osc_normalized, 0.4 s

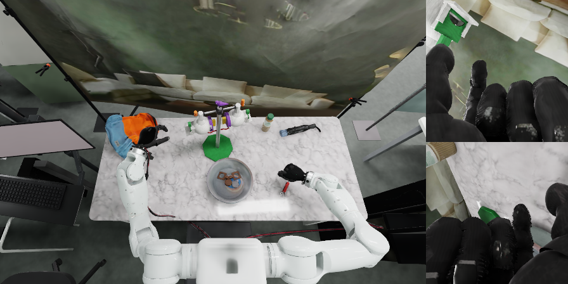R 403 -362 130, 20 -5 -98, -59 -80 -8, 28, tips -25 -147 182, -19 -175 176, -14 -128 91, -2 -131 77, 6 -133 70. L 536 272 380, 21 -91 -35, 97 23 -2, 28, tips -34 145 196, -17 171 192, -29 126 96, -17 127 82, -2 122 75. Camera 47 55 1313, 43 -1 -90, -1 -100 0

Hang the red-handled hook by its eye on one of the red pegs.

[-0.219, -0.176, -0.335, -0.251, -0.192, 0.127, 0.36, 0.000, 0.000, 0.000, 0.000, 0.000, 0.000, 0.000, 0.000, 0.000, 0.000, 0.000, 0.000, 0.000, 0.000, 0.000, 0.000, 0.000, 0.000, 0.000, 0.000, 0.000, 0.36, 0.000, 0.000, 0.000, 0.000, 0.000, 0.000, 0.000, 0.000, 0.000, 0.000, 0.000, 0.000, 0.000, 0.000, 0.000]
